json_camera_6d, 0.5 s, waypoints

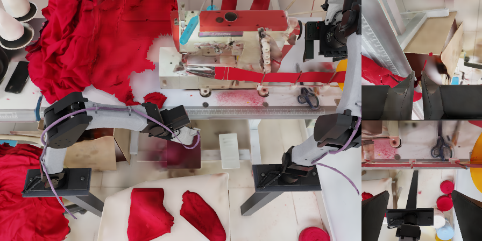R 417 -191 885, 2 -4 100, 100 -2 -2, 87. L -85 22 1102, 11 7 99, -26 97 -4, 9. Camera 1018, -1 -43 -90
{"right": {"position": [0.417, -0.191, 0.885], "rotation": [-0.018, -0.999, -0.040, 1.000, -0.018, -0.017], "gripper": 0.087}, "left": {"position": [-0.085, 0.022, 1.102], "rotation": [0.961, 0.250, -0.119, -0.256, 0.966, -0.036], "gripper": 0.009}}

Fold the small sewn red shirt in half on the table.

{"right": {"position": [0.417, -0.191, 0.885], "rotation": [-0.018, -0.999, -0.041, 1.000, -0.018, -0.018], "gripper": 0.087}, "left": {"position": [-0.067, 0.011, 1.082], "rotation": [0.951, 0.253, -0.177, -0.256, 0.967, 0.007], "gripper": 0.000}}
